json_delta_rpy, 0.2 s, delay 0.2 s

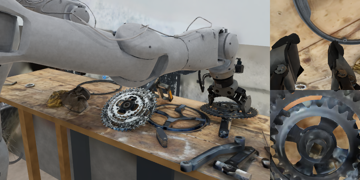R 670 -392 25, 44 -3 -90, 12 -99 10, 120. L 483 242 61, 0 -1 -100, -37 -93 1, 35. Camera -110 -767 360, 64 70 -32, 74 -67 0

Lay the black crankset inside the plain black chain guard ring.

{"right": {"position": {"x": -0.1, "y": -0.7, "z": 0.2}, "rotation": {"roll": 0.0, "pitch": -0.1, "yaw": 0.0}, "grip": 0.56}, "left": {"grip": 0.30}}
